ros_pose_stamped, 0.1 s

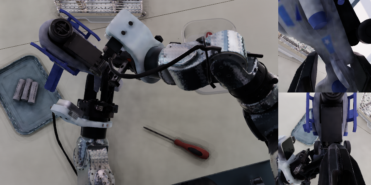R 344 47 177, 52 64 -57, 73 -68 -10, 0. L 350 65 118, 88 -32 35, -47 -58 66, 40. Camera 87 50 700, 33 -7 -94, -22 -98 0
right_pose: {position: {x: 0.3438, y: 0.0471, z: 0.1768}, orientation: {x: -0.821, y: -0.332, z: -0.407, w: 0.224}}
right_gripper: {position: 0.0000}
left_pose: {position: {x: 0.3501, y: 0.0649, z: 0.1176}, orientation: {x: 0.556, y: 0.125, z: 0.693, w: 0.442}}
left_gripper: {position: 0.0403}

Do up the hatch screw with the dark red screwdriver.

right_pose: {position: {x: 0.3286, y: 0.0134, z: 0.1786}, orientation: {x: -0.809, y: -0.333, z: -0.426, w: 0.231}}
left_pose: {position: {x: 0.3508, y: 0.0650, z: 0.1148}, orientation: {x: 0.560, y: 0.129, z: 0.690, w: 0.439}}
left_gripper: {position: 0.0000}
